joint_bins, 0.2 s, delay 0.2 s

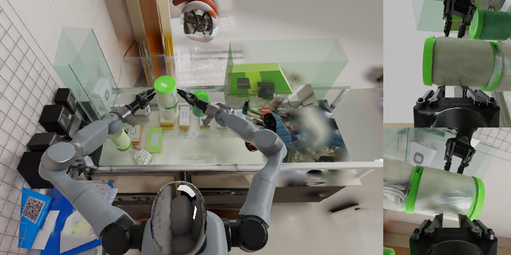R joints -154 -69 83 59 -3 15 44, 749 47 209, 52 84 16, -28 -1 96, 31. L joints 132 42 -63 -80 -19 -19 -26, 749 183 214, 76 -64 -9, -11 1 -99, 30. Camera -126 -41 1196, 54 2 -84, -1 -100 -2

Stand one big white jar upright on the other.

128 128 128 128 128 128 128 75 128 128 128 128 128 128 128 75
